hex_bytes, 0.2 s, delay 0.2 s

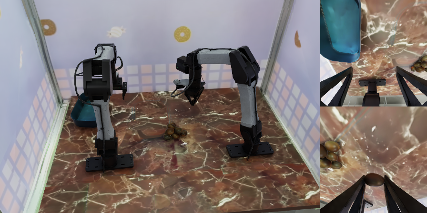R 171 844 1074, 4 100 -4, 51 1 86, 41. L -222 788 1029, 0 100 -3, 100 0 8, 97. Camera 944, 0 63 77, 100 0 0

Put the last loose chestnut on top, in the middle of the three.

83468D7FC8047F07CEA228037ED849801803809001
